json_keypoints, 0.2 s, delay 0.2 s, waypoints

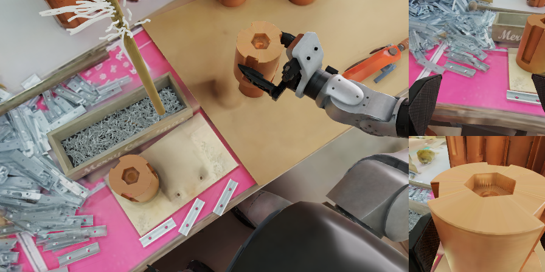R 241 -287 185, 99 0 -16, 0 -100 -1, 78. L 163 150 125, 95 -12 -31, -13 -99 -2, 82. Camera 119 16 756, 17 -21 -96, -79 -62 0
{"right": {"points": [123.0, -287.4, 204.1, 241.4, -237.9, 185.7, 241.5, -336.0, 184.6]}, "left": {"points": [49.4, 163.5, 161.2, 156.2, 98.9, 123.4, 169.4, 200.3, 125.7]}}

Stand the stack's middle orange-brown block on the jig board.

{"right": {"points": [129.4, -243.5, 205.9, 241.2, -186.3, 189.8, 252.9, -266.2, 189.3]}, "left": {"points": [49.3, 163.5, 161.2, 156.2, 99.0, 123.3, 169.3, 200.4, 125.6]}}
